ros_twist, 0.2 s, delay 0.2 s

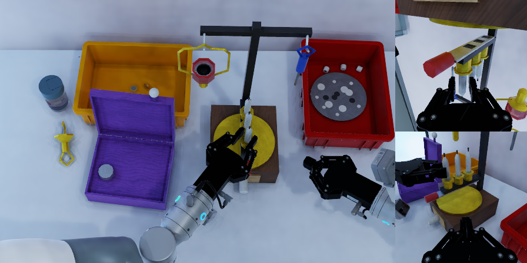R 502 -102 118, 55 81 -18, 83 -56 0, 0. L 531 16 155, 82 -57 -1, 57 82 1, 23. Camera 97 94 1056, 44 1 -90, 3 -100 0

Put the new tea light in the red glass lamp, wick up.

right_twist: {linear: {x: -0.037, y: 0.144, z: 0.027}, angular: {x: -0.18, y: 0.12, z: 0.00}}
right_gripper: {position: 0.046}
left_twist: {linear: {x: -0.102, y: 0.094, z: 0.042}, angular: {x: 0.03, y: -0.01, z: -0.06}}
left_gripper: {position: 0.048}
